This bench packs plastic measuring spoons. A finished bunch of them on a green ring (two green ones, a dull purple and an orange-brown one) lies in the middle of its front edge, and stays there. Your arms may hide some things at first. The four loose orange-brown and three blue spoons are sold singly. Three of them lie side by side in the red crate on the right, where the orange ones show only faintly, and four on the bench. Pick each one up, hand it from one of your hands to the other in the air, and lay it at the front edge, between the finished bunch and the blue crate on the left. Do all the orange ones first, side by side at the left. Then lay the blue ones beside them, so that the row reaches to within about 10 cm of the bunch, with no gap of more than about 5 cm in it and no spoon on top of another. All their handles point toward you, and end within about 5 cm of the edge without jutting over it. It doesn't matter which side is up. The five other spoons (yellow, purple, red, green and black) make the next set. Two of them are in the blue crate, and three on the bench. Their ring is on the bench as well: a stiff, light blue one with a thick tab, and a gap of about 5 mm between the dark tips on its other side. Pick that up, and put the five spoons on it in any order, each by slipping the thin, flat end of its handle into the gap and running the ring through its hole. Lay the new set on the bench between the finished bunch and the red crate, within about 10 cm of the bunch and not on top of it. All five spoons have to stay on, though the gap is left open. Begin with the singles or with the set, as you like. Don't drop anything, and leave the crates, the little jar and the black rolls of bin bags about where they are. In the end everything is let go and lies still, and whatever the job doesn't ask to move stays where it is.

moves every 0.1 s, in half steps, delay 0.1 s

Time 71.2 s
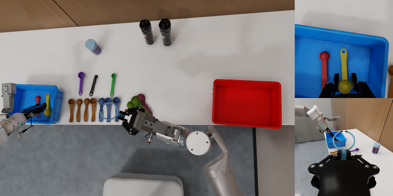C576 R450655265409524534465500406011e548638171 L344704285495587550600500510026e336635174

hold
hold
hold
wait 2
L501510508
L500520516
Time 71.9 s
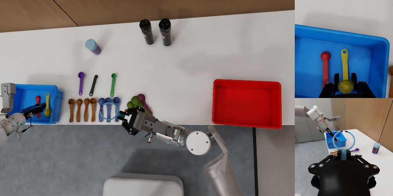C576 R450655265409524534465500406011e548638171 L343704286495586550599500510026e336635175

L504534518
L506540518
L505538510
L506530503
L504518500498500500474
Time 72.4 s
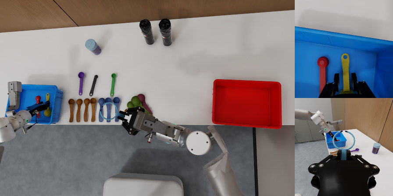C576 R450655265409524534465500406011e548638171 L343712289495586550599500510026e339636178

L504510500498500500474
L504504502500500500487
L504504500500502500489
L504504500498502500489
L502504498498500500489
